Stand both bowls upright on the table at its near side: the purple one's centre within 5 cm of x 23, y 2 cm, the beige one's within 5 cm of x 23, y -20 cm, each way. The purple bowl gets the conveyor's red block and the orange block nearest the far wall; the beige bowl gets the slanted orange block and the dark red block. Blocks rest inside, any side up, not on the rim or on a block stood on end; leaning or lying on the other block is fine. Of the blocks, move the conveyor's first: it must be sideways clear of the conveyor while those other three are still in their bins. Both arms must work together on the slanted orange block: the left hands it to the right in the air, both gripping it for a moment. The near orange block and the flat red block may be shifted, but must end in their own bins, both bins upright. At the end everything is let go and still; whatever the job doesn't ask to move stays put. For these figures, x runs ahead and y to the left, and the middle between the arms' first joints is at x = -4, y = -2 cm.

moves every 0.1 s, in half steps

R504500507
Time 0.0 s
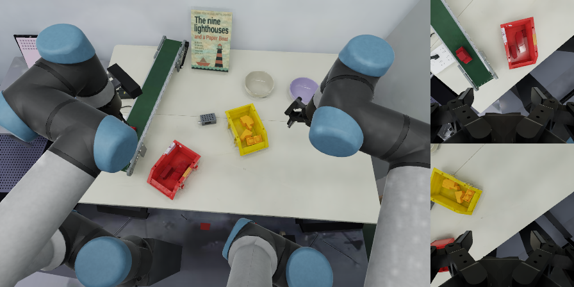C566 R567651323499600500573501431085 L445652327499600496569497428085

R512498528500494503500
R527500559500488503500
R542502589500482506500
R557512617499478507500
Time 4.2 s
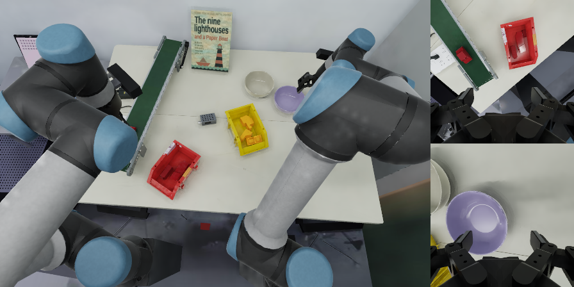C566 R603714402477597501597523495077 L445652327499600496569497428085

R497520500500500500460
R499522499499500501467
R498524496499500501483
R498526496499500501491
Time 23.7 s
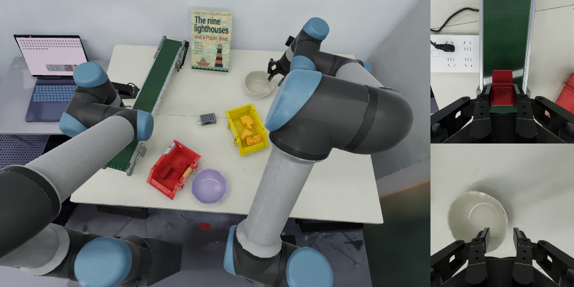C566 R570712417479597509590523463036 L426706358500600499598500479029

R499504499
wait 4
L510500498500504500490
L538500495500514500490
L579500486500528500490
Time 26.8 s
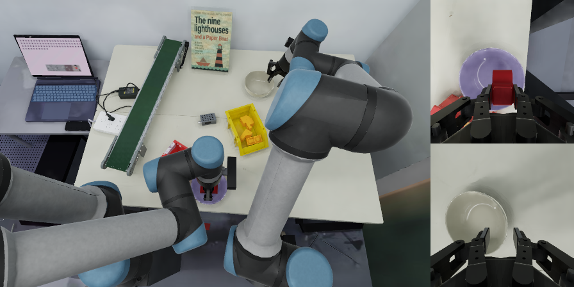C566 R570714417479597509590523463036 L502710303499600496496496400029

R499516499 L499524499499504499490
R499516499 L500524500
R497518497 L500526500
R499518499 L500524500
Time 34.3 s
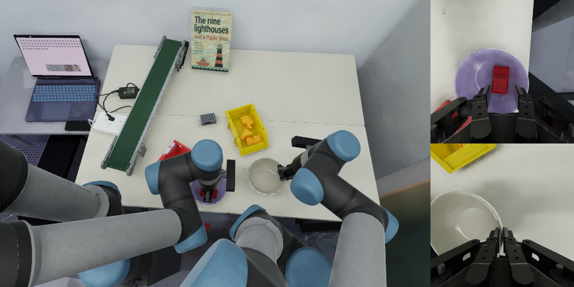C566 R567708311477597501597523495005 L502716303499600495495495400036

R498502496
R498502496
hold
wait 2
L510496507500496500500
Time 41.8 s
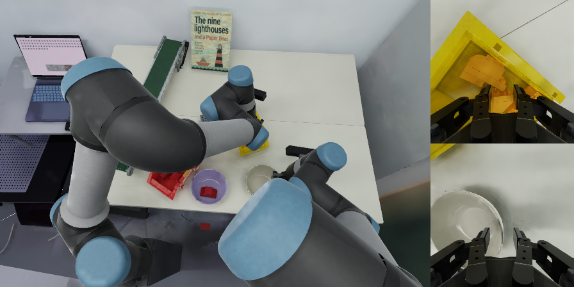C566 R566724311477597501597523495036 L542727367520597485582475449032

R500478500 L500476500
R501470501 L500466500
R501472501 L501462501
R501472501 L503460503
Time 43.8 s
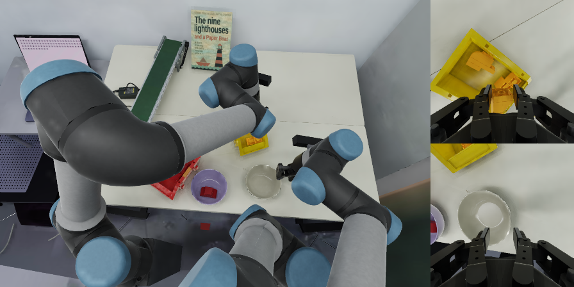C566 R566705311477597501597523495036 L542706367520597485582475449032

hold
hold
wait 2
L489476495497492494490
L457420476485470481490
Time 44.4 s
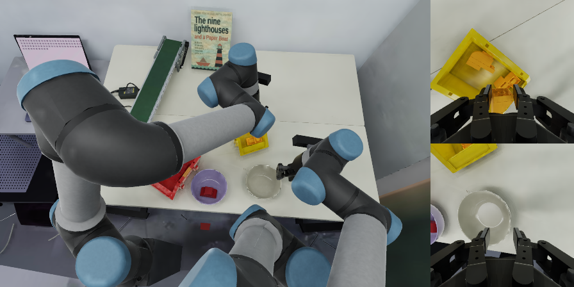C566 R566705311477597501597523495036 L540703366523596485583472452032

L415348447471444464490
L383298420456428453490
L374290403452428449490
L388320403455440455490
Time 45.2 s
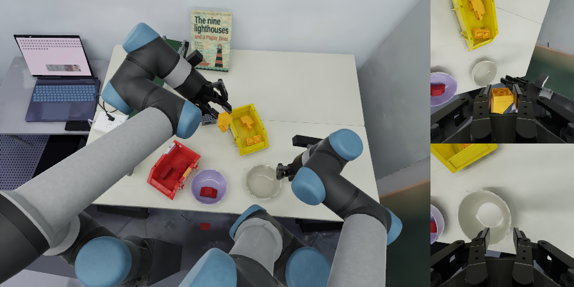C566 R566705311477597501597523495036 L514657345566572479575435515032

hold
L500504500
L500504500
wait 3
R493496504500500503500
R475484515499500513500
R449462528499500527500
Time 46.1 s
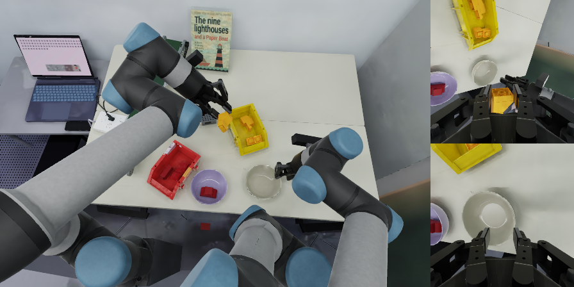C566 R563703312472596501596528495036 L514657345566571478575435515032

R422438542500502541500
R404414550500506550500
R391394554496508557500
R387374556492510558500
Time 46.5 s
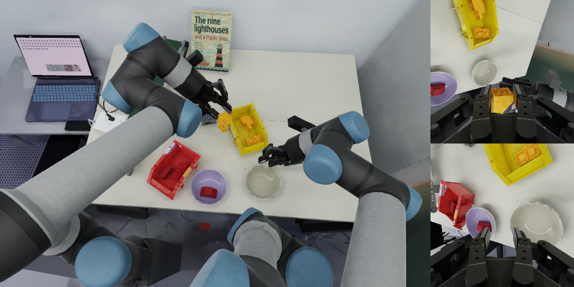C566 R546687321443582501582556491036 L514657345566571478575435515032

R389362557489512558500
R397358554489514556500
R411364551487516551500
R429380543487514543500
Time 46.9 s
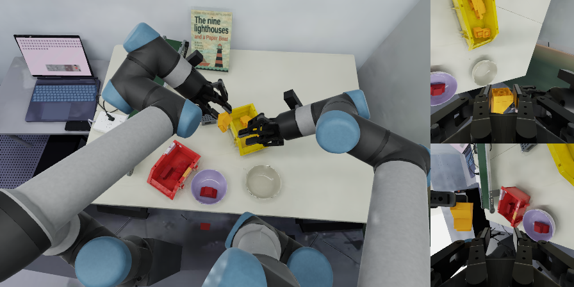C566 R527663330419558502557580480036 L514658345566572478575435515032

R450404535488512533500
R470440524492508520500
R488472513497504509500
R499492504
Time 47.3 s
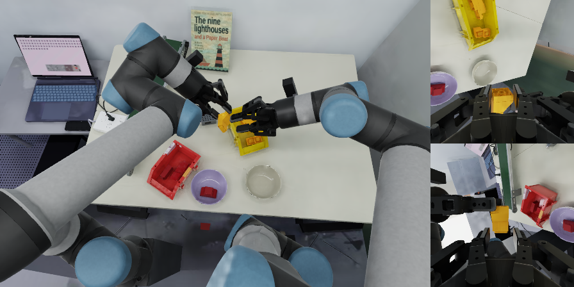C566 R522653334413548504546585474036 L514658345566572478575435515032

R501498501
hold
hold
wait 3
R493502502500500500514
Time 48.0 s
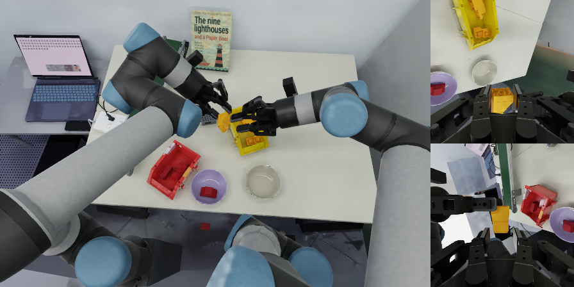C566 R522652334413548504546585474036 L514658345566572478575435515032

R486506500500502500514
R480508501501502499514
R483508498
R484506499
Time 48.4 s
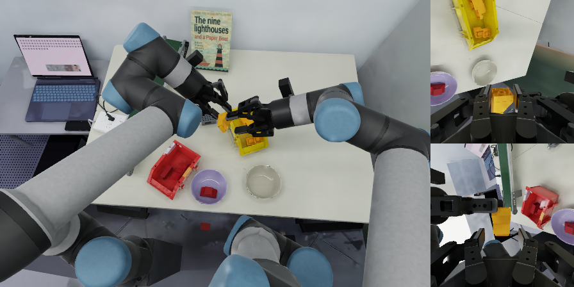C566 R519653334413549505546585474050 L514658345566572478575435515032

R486506498
R484508499
R486508498
R487508499
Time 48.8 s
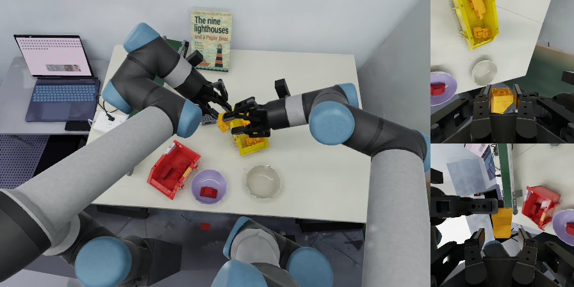C566 R517654334413549505546585474050 L514658345566572478575435515032

R489506498
R490506499
R491506497
R493506499
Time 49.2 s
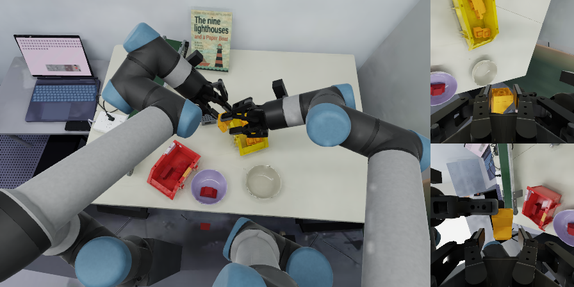C566 R515655334413549505546585474050 L514658345566572478575435515032

R491506497
R491506497
R491506497
R493506499
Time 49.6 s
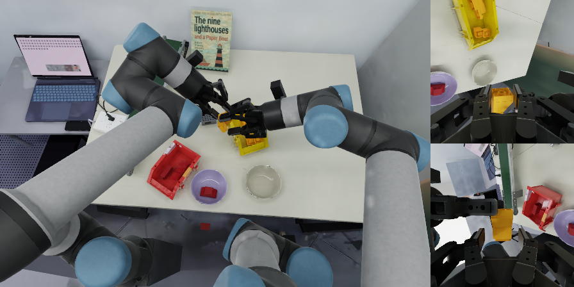C566 R514655334413549505546585474050 L514658345566572478575435515032

R493504499
R493506499
R493506499
R493506499
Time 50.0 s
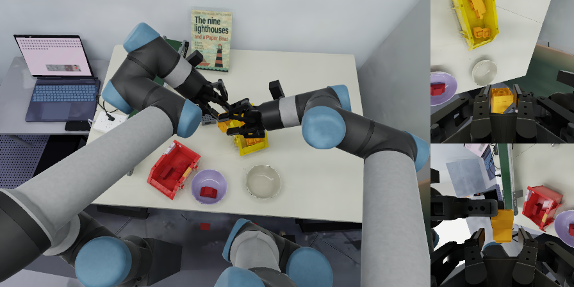C566 R514656334413549505546585474050 L514658345566572478575435515032

R493504499
R493506499
R491506497
R494506497
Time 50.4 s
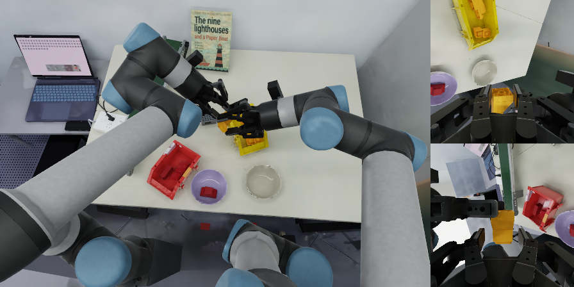C566 R513656334413549505546585474050 L514658345566572478575435515032

R497504497
R499504499
R497504497
R499504499
hold
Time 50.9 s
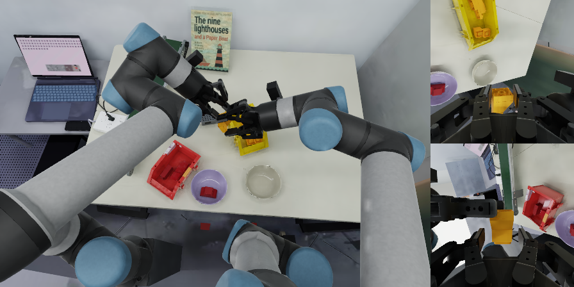C566 R512657334413549505546585474050 L514658345566572478575435515032

hold
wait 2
R500500500501500499460
R500500500501500499460
R499500499500500500460
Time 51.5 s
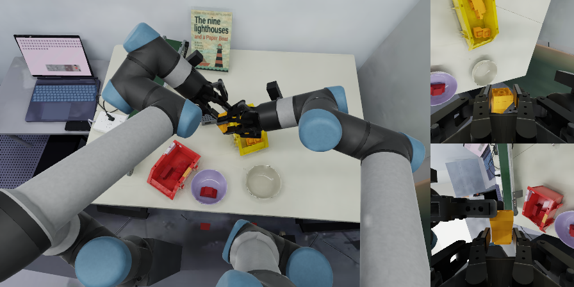C566 R512657334413549505547585475031 L514658345566572478575435515032

R499500499500500500466
R499498499500500500472
R500498500500500500472
R500498500500500500472
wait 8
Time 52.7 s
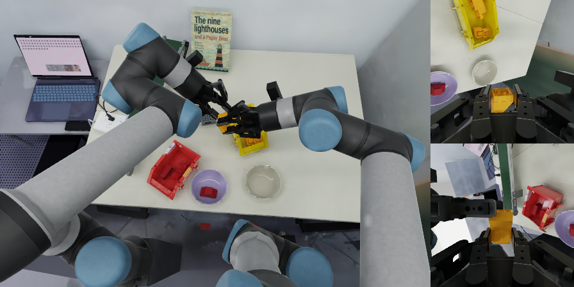C566 R512657334413549505547585474029 L514658345566572478575435516032

L501500499501500499516
L501500499501500499516
L501500499500500500516
L501498501500500500511
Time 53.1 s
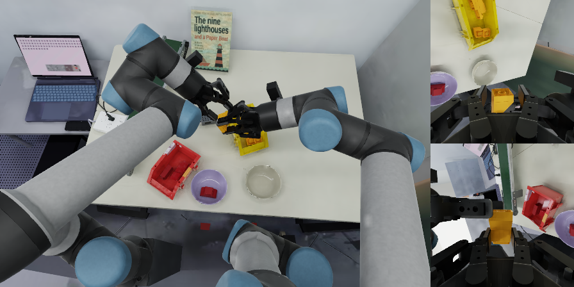C566 R512657334413549505547585474029 L514658345567571478575435516048

hold
hold
hold
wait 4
L493492502
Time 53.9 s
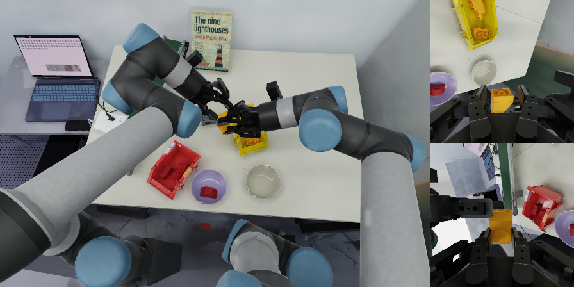C566 R512657334413549505547585474029 L514658345567571478574435515048

L485482505
L478476506
L476474508
L476474508
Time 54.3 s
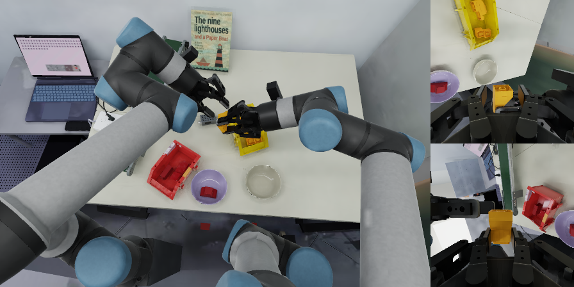C566 R512657334413549505547585474029 L510654346566571478575435515048

L486480506
L493488504
L499494501
L499496501
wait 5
L483500501502496504500
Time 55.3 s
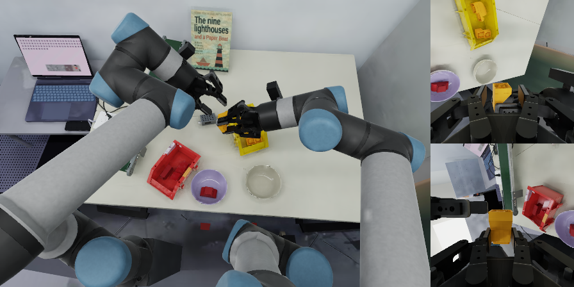C566 R512657334413549505547585474029 L509652347567571478575435515048

L435504502503490517500
L368508500505480535500
L306512487507474551500
L260510466506468561500
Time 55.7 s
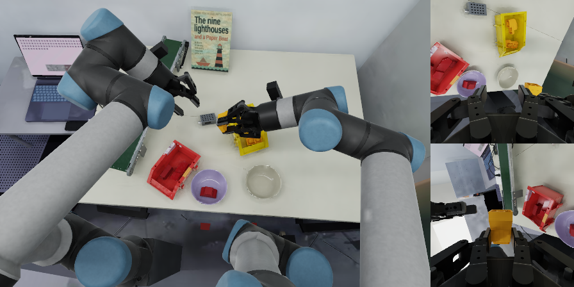C566 R512657334413549505547585474029 L483653346550586489585453523048

L238506440503468566500
L237500417501470566500
L265496405499476559500
L312492411499482548500
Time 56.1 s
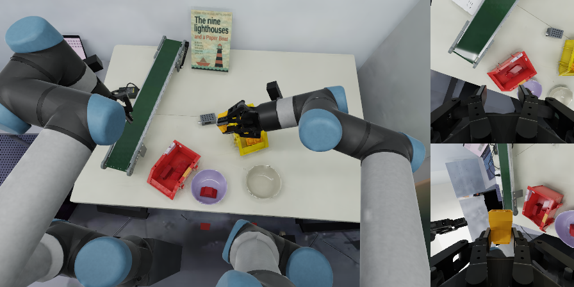C566 R512657334413549505547585474029 L438653331515599496591488539048

L381494437498488531500
L447498469498496514500
L487504490
L499504499
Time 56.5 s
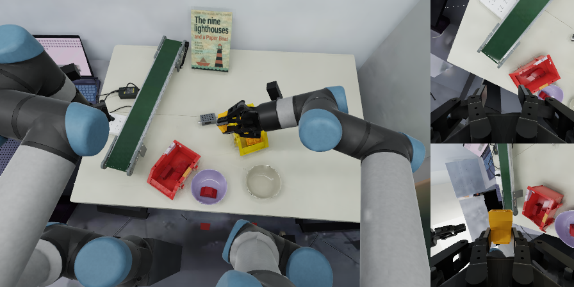C566 R512657334413549505547585474029 L428652326505600495591497542048

L499504499
L499504499
L499504499
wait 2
R500506497
R502524489493498493490
R508550474484498485490
R514574461477498475490
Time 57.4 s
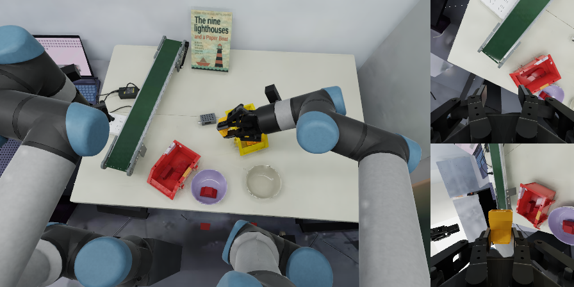C566 R513662332416555502552580470029 L427652325505600495591497542048

R523596453472500468490
R531610447468502459490
R542620444466506452490
R553622443466510446490
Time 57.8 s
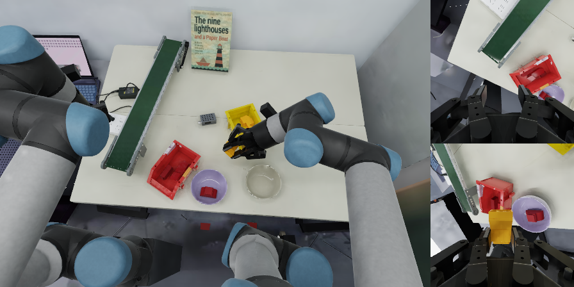C566 R520681322434575491570556456029 L427652325505600495591498542048

R565620446469516443490
R573614448473520439490
R578604452478524438490
R581590458484526438490
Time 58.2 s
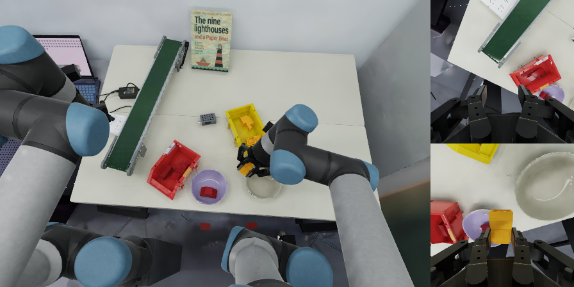C566 R534701314466593484578518440029 L427652325505600495591498542048

R581574464490530441490
R577560468494530445490
R569546474497528453490
R556534479500522462490
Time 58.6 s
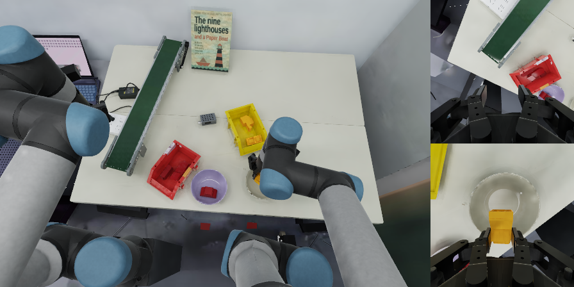C566 R547711310496599485567492426029 L427652325505600495591498542048

R541522483502518472490
R524514487502512483490
R511508491498506493490
R503506494
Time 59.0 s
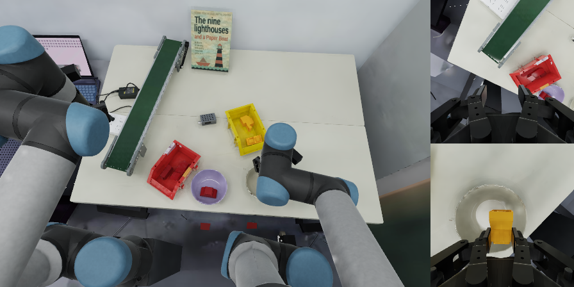C566 R552713308505599487560486421029 L427652325505600495591498542048

R500504494
R498504496
R498502496
R498504496
R500502497
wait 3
R500512497503500497490
R500522497
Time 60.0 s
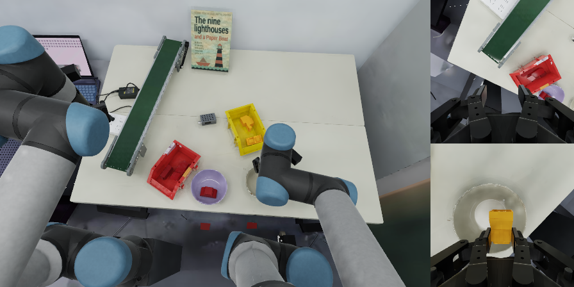C566 R552714308506599487560486421029 L427652325505600495591498542048

R499526499504502496490
R500524500
R500522500
R500522500
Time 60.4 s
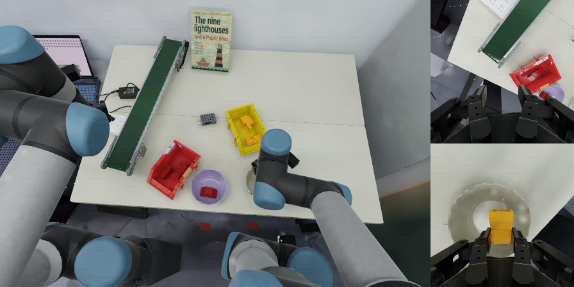C566 R552718308507599488559486421029 L427652325505600495591498542048

R500518500
R499516499
R499516499
R500516500
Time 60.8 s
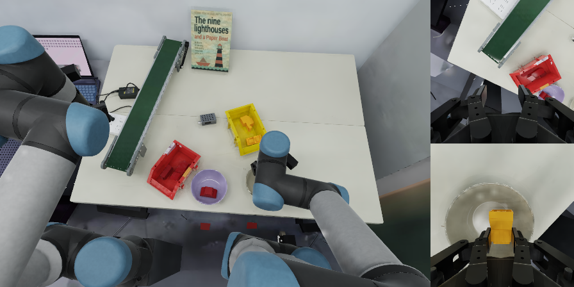C566 R552721308507599488559486421029 L427652325505600495591498542048

R500514500
R500512500
R501510499
R501508499
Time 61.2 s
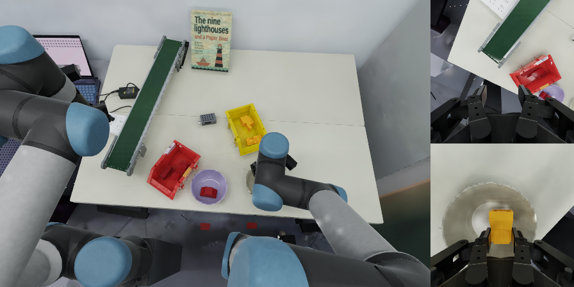C566 R552723308507599488559486421029 L427652325505600495591498542048

R500508500
R500508500
R500508500
R501508499
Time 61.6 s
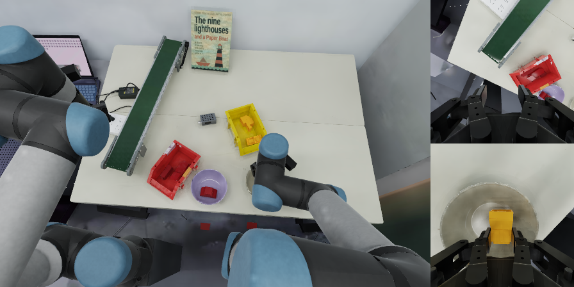C566 R552725308507599488559486421029 L427652325505600495591498542048

R500508500
R500506500
R500506500
R500506500
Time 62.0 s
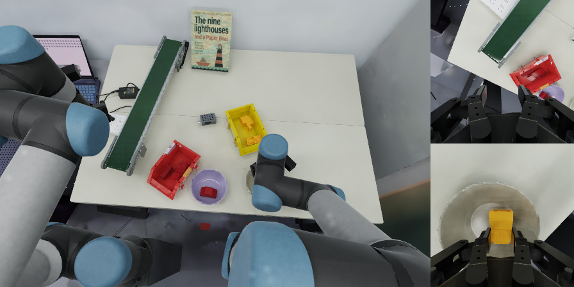C566 R552726308507599488559486421029 L427652325505600495591498542048

R500506500
R500506500
R501506499
R501506499
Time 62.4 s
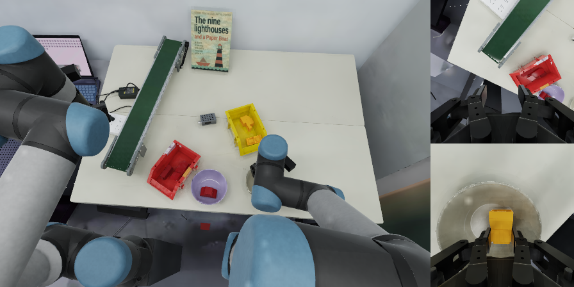C566 R552727308507599488559486421029 L427652325505600495591498542048

R500506500
R500506500
hold
hold
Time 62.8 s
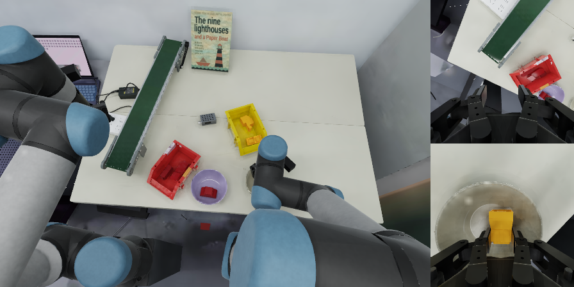C566 R552727308507599488559486421029 L427652325505600495591498542048

hold
hold
R500500500500500500514
R500500500500500500507
R500500500500500500507
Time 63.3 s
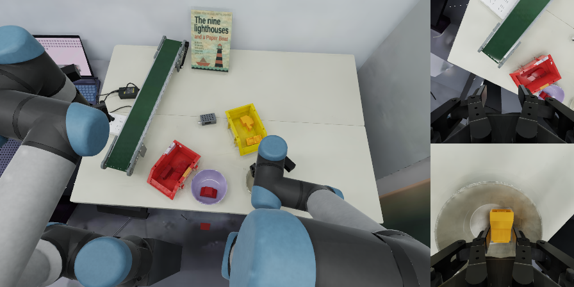C566 R552727308507599488559486421035 L427652325505600495591498542048

hold
hold
hold
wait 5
R500488500
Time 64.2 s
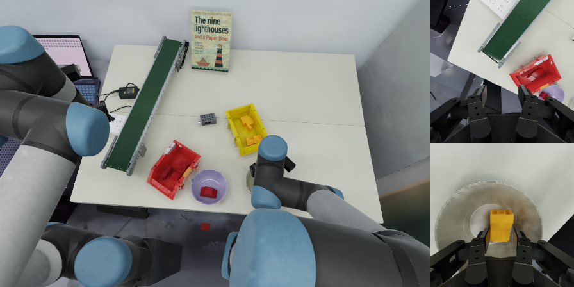C566 R552727307507599488559486421035 L427652325505600495591498542048

R500476500
R500466500
R500466503
R502472504
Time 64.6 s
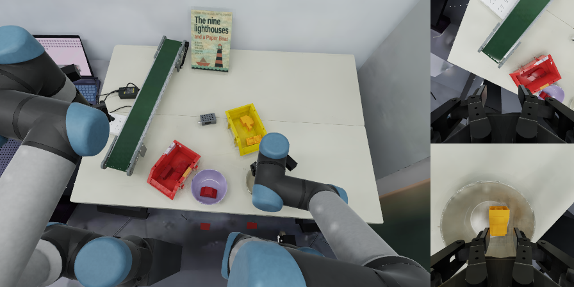C566 R551722307507599487559486421035 L427652325505600495591498542048

R502470504
R500468503
R502464504
R502464504
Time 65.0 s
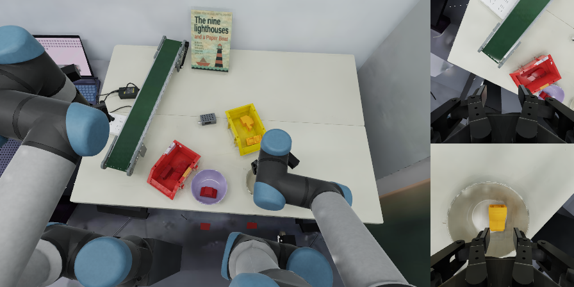C566 R552717307507599487559486421035 L427652325505600495591498542048

R502470504
R499482504
R500492506
R502496504
